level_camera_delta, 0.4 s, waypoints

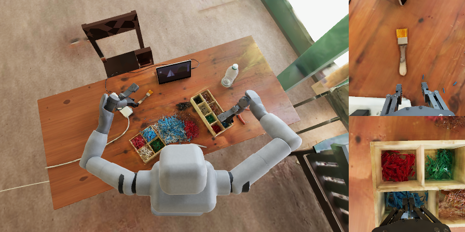R 338 1222 367, -31 93 -19, -53 0 85, 3. L -254 1159 483, 32 86 39, 77 0 -64, 37. Camera 1271, 0 95 31, 100 0 0

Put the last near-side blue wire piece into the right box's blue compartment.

R499511500500501500497 L500500500500500500500
